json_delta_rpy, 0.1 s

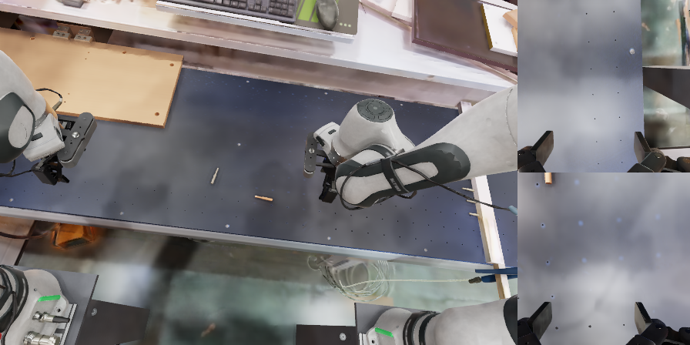R 388 -249 52, -1 -1 -100, 100 -8 -1, 89. L 314 419 130, 0 -1 -100, -100 9 0, 89. Camera 0 1 838, 46 -6 -89, 9 -99 11

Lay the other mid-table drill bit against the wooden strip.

{"right": {"position": {"x": -7.7, "y": 25.5, "z": -3.8}}}
